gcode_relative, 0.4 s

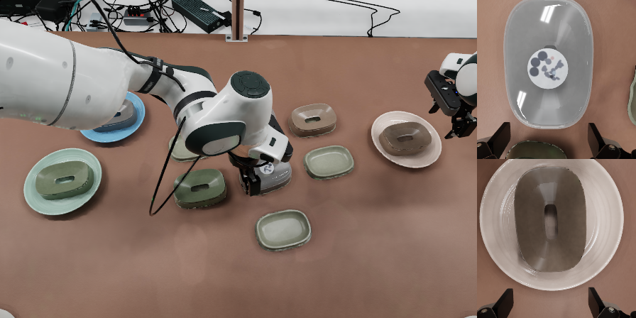R 558 -572 67, 1 -2 -100, 98 20 0, 88. L 393 -14 38, 0 1 -100, -92 -38 0, 88. Camera 0 0 802, 51 0 -86, 1 -100 1

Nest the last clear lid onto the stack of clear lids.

T1 G91 G1 X0.1 Y0.1 Z-0.1 A0.1 B0.0 C-0.2 S88.4
T2 G91 G1 X3.2 Y-8.8 Z-1.2
